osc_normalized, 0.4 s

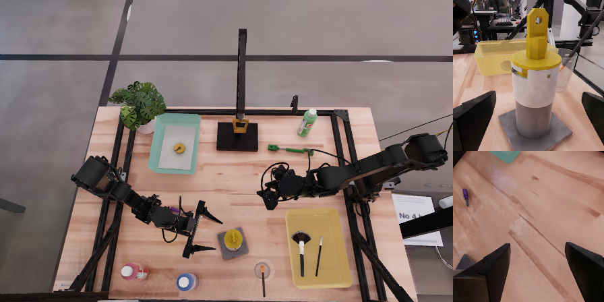R -7 -104 100, 19 70 -68, 67 -60 -43, 49. L -165 59 105, -23 -96 -18, -97 24 0, 79. Camera -296 12 1025, 43 2 -90, 1 -100 -1

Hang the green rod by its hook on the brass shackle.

[0.267, -0.316, -0.064, -0.189, 0.311, -0.572, -0.25, 0.000, 0.000, 0.000, 0.000, 0.000, 0.000, -1.00]
